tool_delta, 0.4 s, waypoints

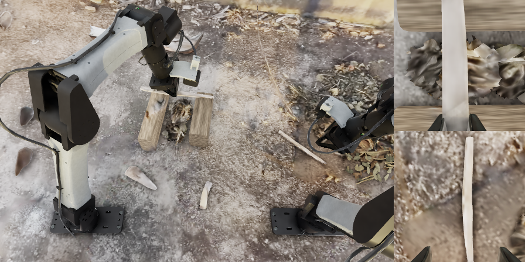R 350 584 283, -27 93 24, 68 1 73, 44. L -73 570 434, 24 97 -4, -14 0 -99, 15. Camera 711, -1 89 46, 100 1 0

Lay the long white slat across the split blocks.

R500500500500500500499 L494505529500500500494
